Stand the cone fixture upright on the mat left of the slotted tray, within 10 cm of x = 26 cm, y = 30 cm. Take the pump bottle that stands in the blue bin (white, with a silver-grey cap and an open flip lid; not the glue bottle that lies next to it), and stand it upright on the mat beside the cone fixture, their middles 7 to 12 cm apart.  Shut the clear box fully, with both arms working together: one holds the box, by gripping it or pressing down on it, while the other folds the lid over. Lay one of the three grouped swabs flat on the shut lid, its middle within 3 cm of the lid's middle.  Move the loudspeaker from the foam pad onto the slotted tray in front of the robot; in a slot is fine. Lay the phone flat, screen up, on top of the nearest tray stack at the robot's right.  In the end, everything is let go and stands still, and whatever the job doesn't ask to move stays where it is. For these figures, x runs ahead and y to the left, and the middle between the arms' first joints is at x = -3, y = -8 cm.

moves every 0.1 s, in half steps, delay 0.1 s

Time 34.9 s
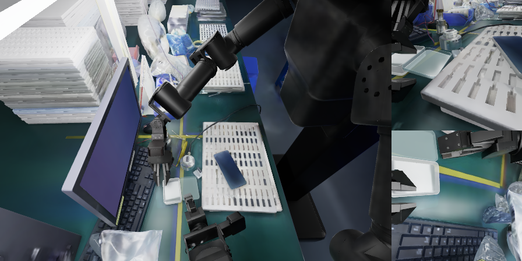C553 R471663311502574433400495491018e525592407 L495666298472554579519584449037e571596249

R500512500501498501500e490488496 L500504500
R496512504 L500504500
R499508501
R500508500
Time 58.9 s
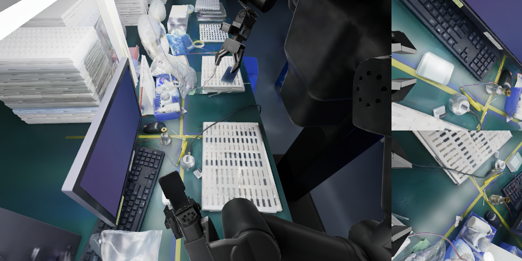C553 R532625431464585461427500569081e617529478 L486646288470580551586500551034e586602254

L524516566490480488490
L524516571488478486500
L518510560491484492500
L516508562491484492500
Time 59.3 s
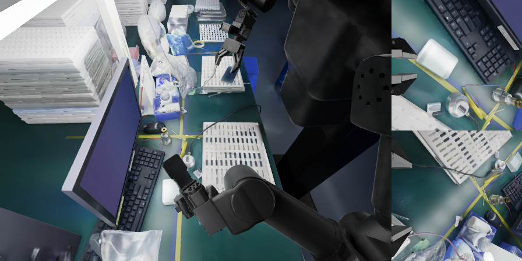C553 R532625431464585461427500569081e617529478 L491650297471587540578497563022e584605258

L521514563487478488500
L516508562491486492500
L516510562491486492500
L519516562487478488500
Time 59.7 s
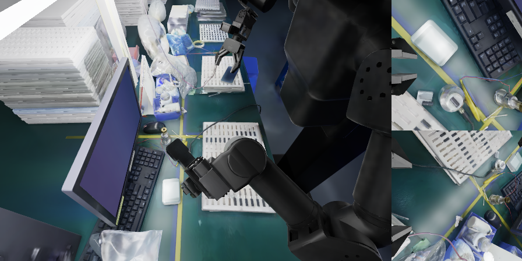C553 R532625431464585461427500569081e617529478 L495653307472592528568498573022e577609267

L528522570490480485500e507554662
L534528584488476483500e508544679
L537532592487476482500e518532695
L537532586488478481500e522516679
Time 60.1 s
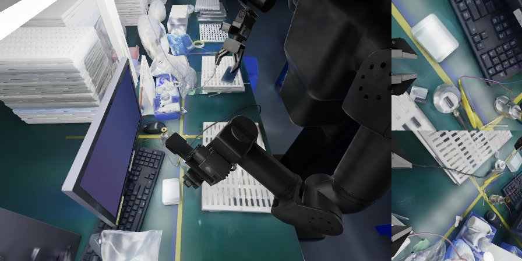C553 R532625431464585461427500569081e617529478 L496656314474595518559501581022e578616286

L531532572494486486500e514504617
L519528547501496493500
L508518521
L505512521
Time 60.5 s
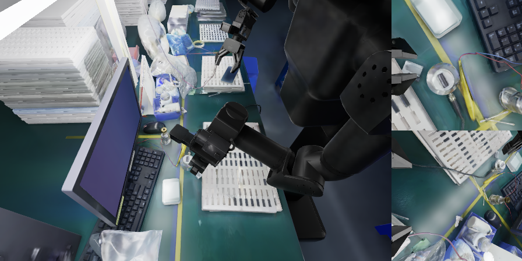C553 R532625431464585461427500569081e617529478 L501661325480597512553500585022e580618306

L504508520
L502506515
L501506514
L502506513
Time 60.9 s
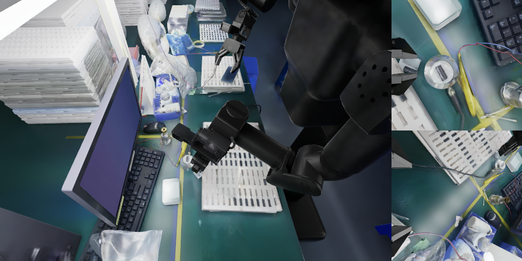C553 R532625431464585461427500569081e617529478 L502663328480597512553500585022e580618306

L502506513
L502506513
L500502511
L500498508
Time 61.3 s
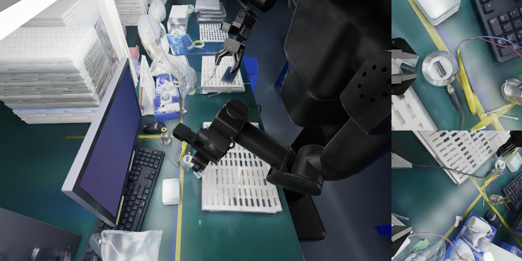C553 R532625431464585461427500569081e617529478 L502665330480597513554500584022e581618306

L500498506
L500498506
L500498506
L500498503
hold
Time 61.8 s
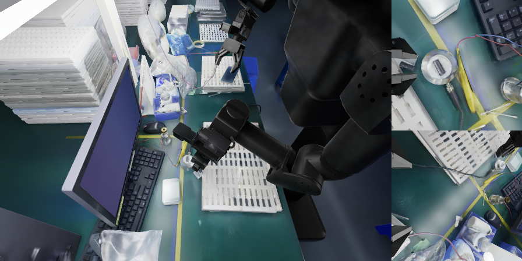C553 R532625431464585461427500569081e617529478 L502665330480597513554500584022e581618307

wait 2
L499504501500500500500
L499510501
L499512501
L500508503
L501508501
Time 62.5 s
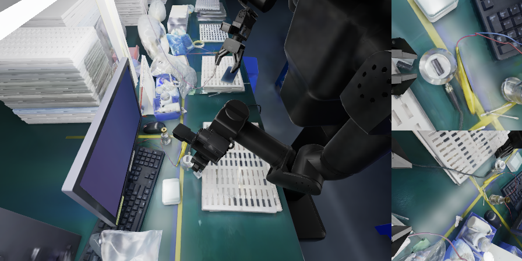C553 R532625431464585461427500569081e617529478 L502666331480597513554500584022e581618307

L500510500
L500512500
L501506499
L507500498
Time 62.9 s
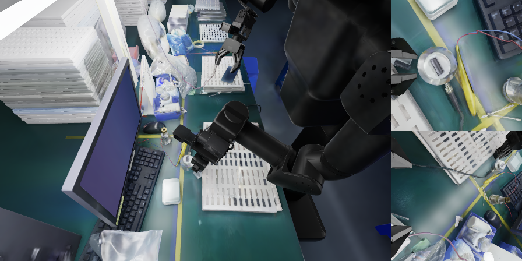C553 R532625431464585461427500569081e617529478 L502668331479597513553500584022e581618307

L510498498
L511500497
L504504498
L497508497
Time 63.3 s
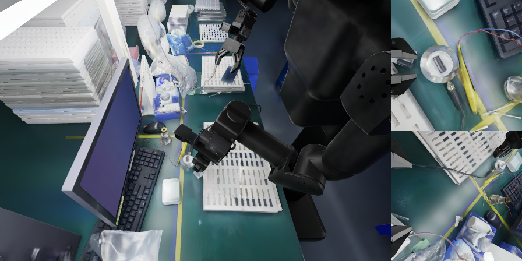C553 R532625431464585461427500569081e617529478 L503668331479597514554500584022e582618307

L494508497
L496508499
L496506499
L499506499
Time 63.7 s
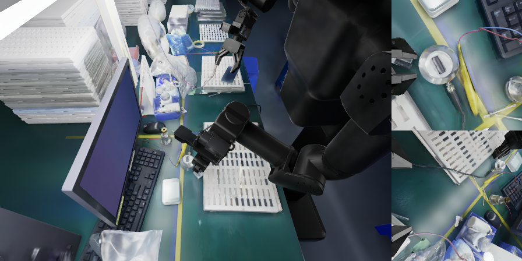C553 R532625431464585461427500569081e617529478 L503669331480597514553499584022e582618307

L499504499
hold
hold
hold
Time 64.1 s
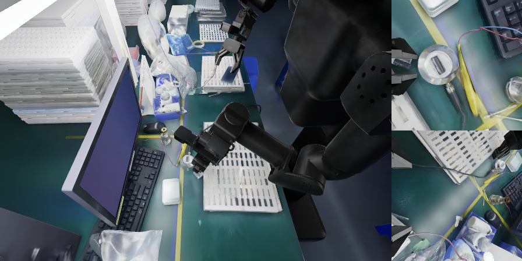C553 R532625431464585461427500569081e617529478 L503670331480597514554499584022e582618307

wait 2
L500502497500502500484
L499502499500502500484
L500500497500500500491
hold
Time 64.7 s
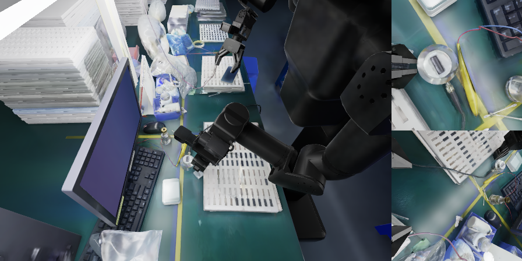C553 R532625431464585461427500569081e617529478 L502670331480597514554499584008e582618307

hold
hold
L499488499
L499476499
L494466503
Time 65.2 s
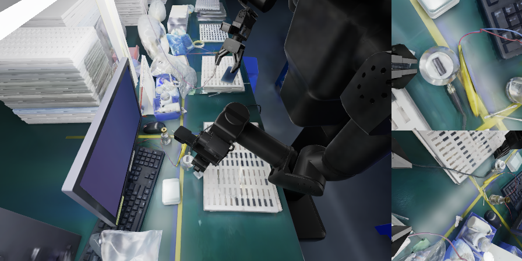C553 R532625431464585461427500569081e617529478 L503668330480597514554499584008e582618306

L496464504
L495478506
L497494506
L500498506
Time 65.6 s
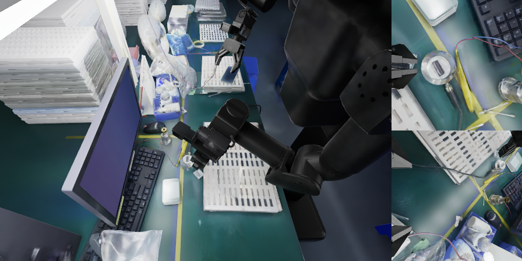C553 R532625431464585461427500569081e617529478 L502663330480597513554500584008e580618306

L500498506
L500498506
L500498506
L499500504
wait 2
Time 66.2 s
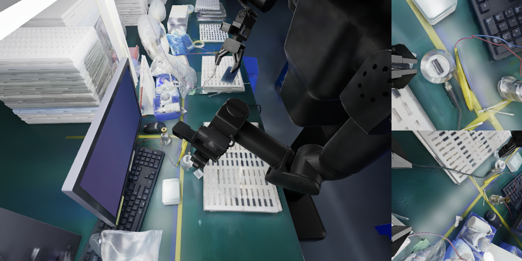C553 R532625431464585461427500569081e617529478 L502663331480597514554499584008e580618306

hold
L521500503500510500500
L540498507500516500500
L544502505499516499500e552500502
L534502504499516499500e548498510
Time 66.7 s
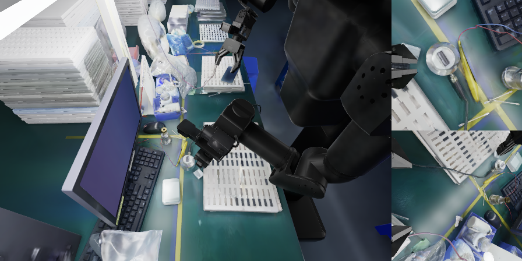C553 R532625431464585461427500569081e617529478 L506663332481597515560500580008e584618305

L531504505500512500500
L524504501500510500500
L520504502500510500500
L511502500
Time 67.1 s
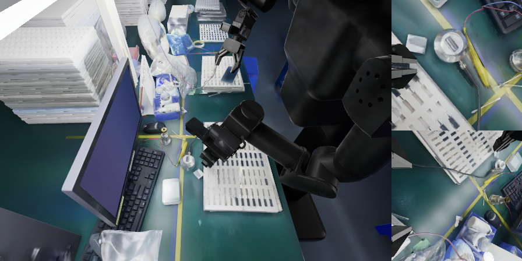C553 R532625431464585461427500569081e617529478 L511663333482597516566500575008e590618305

L508506500
L506510500
L506512500
L504512498
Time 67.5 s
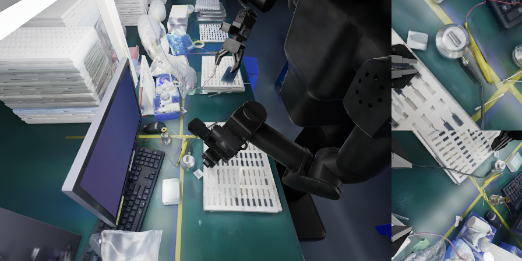C553 R532625431464585461427500569081e617529478 L513665333482597517567500574008e592618304

L504510498
L503506497
hold
hold
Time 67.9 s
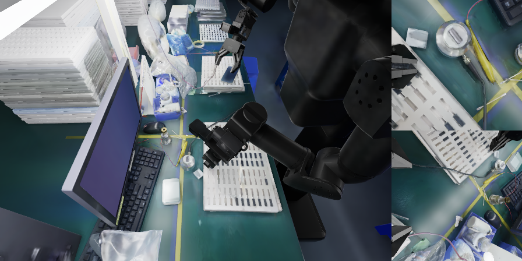C553 R532625431464585461427500569081e617529478 L513666333482597517568500574008e593617304

hold
hold
L501500499500500500535
L501500499500500500535
L501500499500500500525
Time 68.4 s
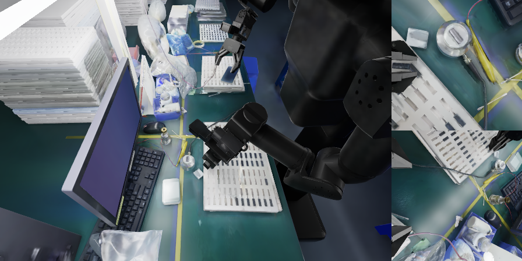C553 R532625431464585461427500569081e617529478 L514666333482597517568500574026e593617304

L499500499500500500507
hold
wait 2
L497476503504502504500
L495454506507504510500
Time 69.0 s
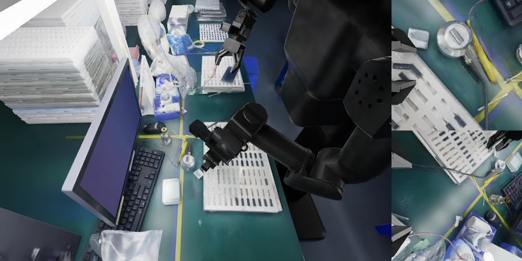C553 R532625431464585461427500569081e617529478 L513666333482597517568500573041e593617303

L482452513512504514500
L475458524516506515500
L459462530518506516500
L450466536518506516500
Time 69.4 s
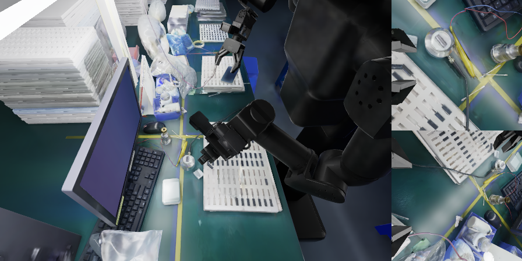C553 R532625431464585461427500569081e617529478 L509657337474593527571499571041e593617302

L459474530513504515500e483502495
L457478528513504515500e480502489
L449476534515508516500
L452476531515506514500
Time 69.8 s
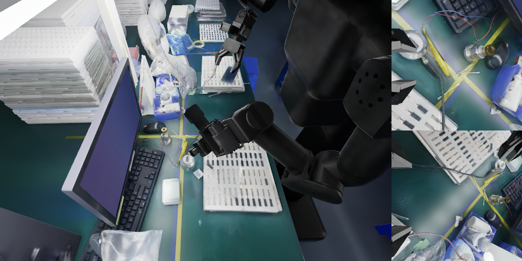C553 R532625431464585461427500569081e617529478 L500652344465586538574500567041e590618302

L450484530507500507500
L443492535e428502498
L441490540e415498495
L438490535
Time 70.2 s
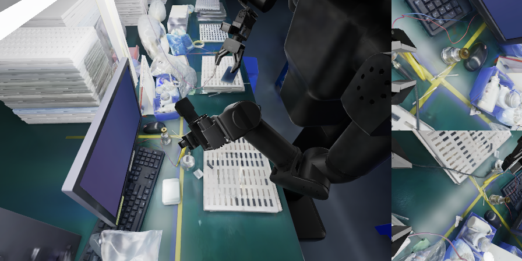C553 R532625431464585461427500569081e617529478 L489649351462582543575499567041e582618304

L442492536
L450494533
L464496524
L471496519
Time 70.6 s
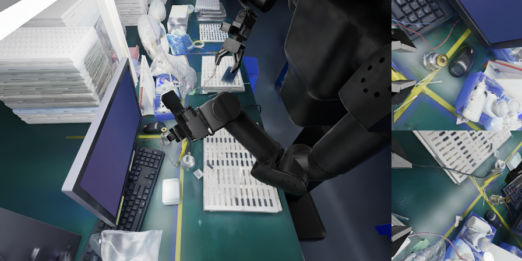C553 R532625431464585461427500569081e617529478 L479648357462582543575500566041e569616306

L475498518
L478498515
L482498513
L486498512
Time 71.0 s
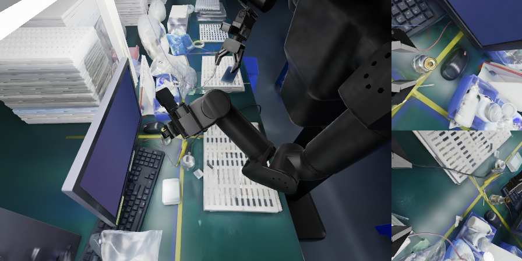C553 R532625431464585461427500569081e617529478 L474648360462582543575500566041e563615306

L489498509
L490500507
L490500507
L489500509
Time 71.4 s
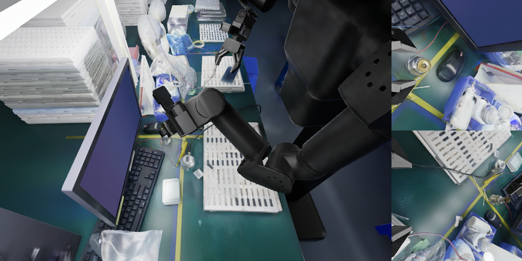C553 R532625431464585461427500569081e617529478 L472648361462582543575500566041e560614306

L493498507
L496498504
L500500503
hold
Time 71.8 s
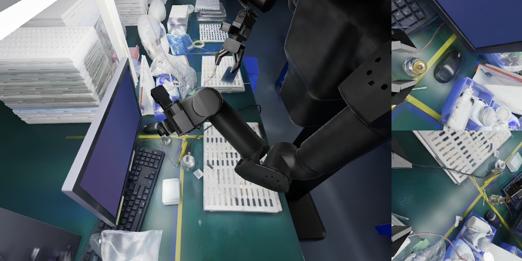C553 R532625431464585461427500569081e617529478 L470647362462582543575501566041e558613306

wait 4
L493516510
L488528519
L491518513
L492514509
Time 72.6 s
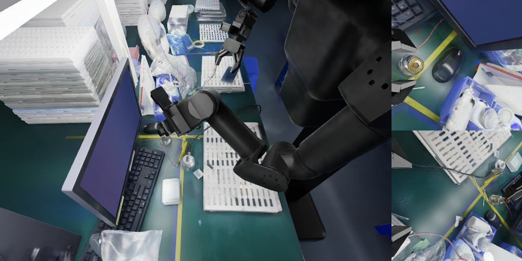C553 R532625431464585461427500569081e617529478 L469651365462582543575500567041e557613306

L490518510
L492522509
L493512504
L494508503
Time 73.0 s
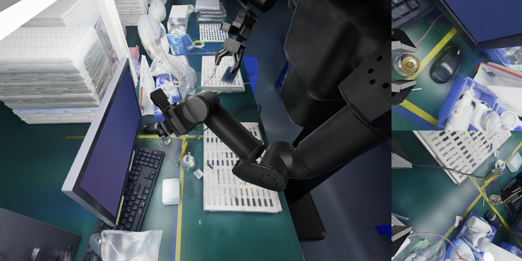C553 R532625431464585461427500569081e617529478 L468655366462582543575500566041e556612306

L496508504
L496510504
L496510504e488496486
L494510503e485496484
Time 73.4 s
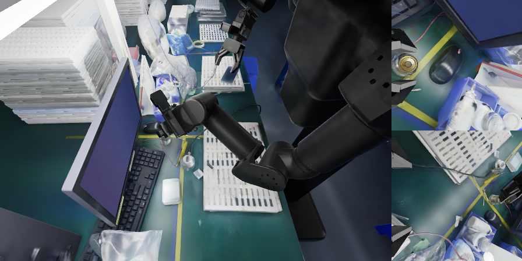C553 R532625431464585461427500569081e617529478 L467656367462582543575500566041e556612306

L491510497
L496506499
hold
hold
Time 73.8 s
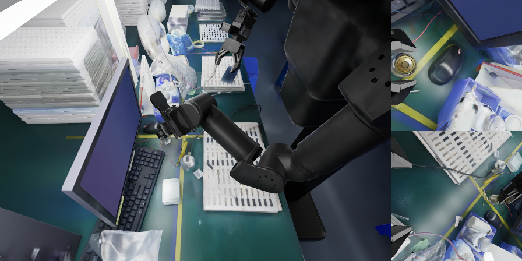C553 R532625431464585461427500569081e617529478 L467658368462582543575500566041e554612305

hold
hold
L500500500500502500460
L500500500500502500460
L499502499501500499471
